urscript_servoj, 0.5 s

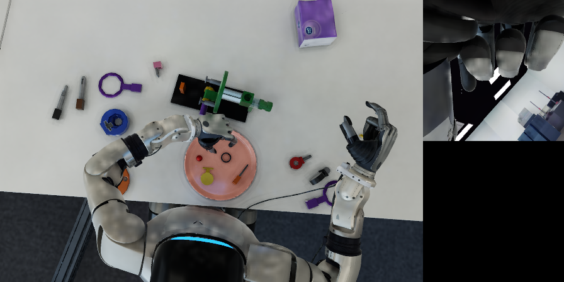R joints 19 -54 -19 -23 17 10 -19, 302 -277 268, 80 56 -21, -58 62 -53, 38, tips -14 -72 126, -14 -123 125, -1 -82 78, 13 -84 74, 29 -88 66. L joints -37 36 -60 8 21 -15 -26, 223 -26 33, -58 -35 -74, 52 -85 0, 34, tips 19 66 134, 18 113 133, 20 80 83, 32 82 74, 44 86 63. Camera 132 -11 899, 12 2 -99, 13 -99 0
servoj([0.3276, -0.9447, -0.3371, -0.3944, 0.2925, 0.1704, -0.3376]) # right
rq_move(142) # right
set_thumb([-0.014, -0.072, 0.126]) # right
set_index([-0.014, -0.123, 0.125]) # right
set_middle([-0.001, -0.082, 0.078]) # right
set_ring([0.013, -0.084, 0.074]) # right
set_little([0.029, -0.088, 0.066]) # right
servoj([-0.6476, 0.6324, -1.0530, 0.1323, 0.3687, -0.2570, -0.4595]) # left
rq_move(153) # left
set_thumb([0.019, 0.066, 0.134]) # left
set_index([0.018, 0.113, 0.133]) # left
set_middle([0.020, 0.080, 0.083]) # left
set_ring([0.032, 0.082, 0.074]) # left
set_little([0.044, 0.086, 0.063]) # left

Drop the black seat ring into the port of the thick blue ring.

rq_move(136) # right
set_ring([0.013, -0.084, 0.073]) # right
servoj([-0.6411, 0.6148, -1.0616, 0.1745, 0.3494, -0.2959, -0.4468]) # left
rq_move(142) # left
set_thumb([0.020, 0.066, 0.134]) # left
set_middle([0.020, 0.080, 0.082]) # left
